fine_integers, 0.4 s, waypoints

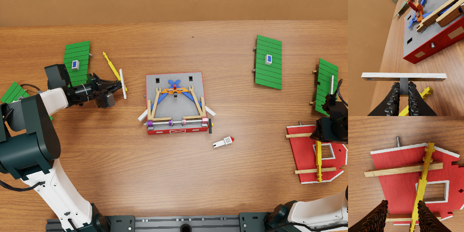R 248 -423 80, 3 7 -100, -9 -99 -7, 34. L 449 219 79, 42 -86 -31, -64 -3 -77, 9. Camera 67 33 789, 35 0 -94, -2 -100 0
24800,-42338,8018,-30676,1462,-354,3432,44928,21874,7948,12666,-21074,17814,916

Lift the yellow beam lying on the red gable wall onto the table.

22568,-43600,7866,-31183,2712,-40,3446,44928,21874,7949,12675,-21063,17810,0
